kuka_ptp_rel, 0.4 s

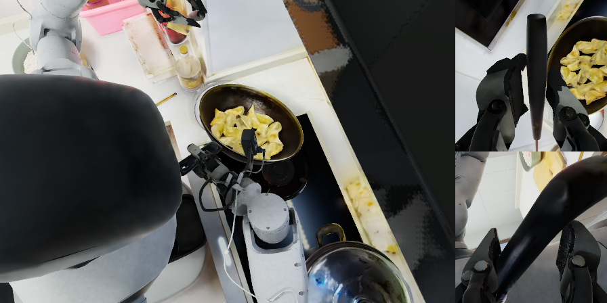R joints -3 -50 3 -119 68 20 40, 204 96 331, -41 84 -36, 14 -33 -93, 58. L joints 101 -30 -165 -131 -22 -37 -78, 296 301 534, 70 -60 -40, -72 -56 -42, 16. Camera 217 -107 1026, 9 26 -96, 95 -32 0

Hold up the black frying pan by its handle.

R: PTP_REL {A1 2.34, A2 -7.10, A3 -0.02, A4 12.12, A5 4.21, A6 1.22, A7 15.91}
R: GRIP(18.2)
L: PTP_REL {A1 -2.36, A2 10.51, A3 1.82, A4 2.33, A5 -2.66, A6 1.39, A7 -3.12}
L: GRIP(0.0)
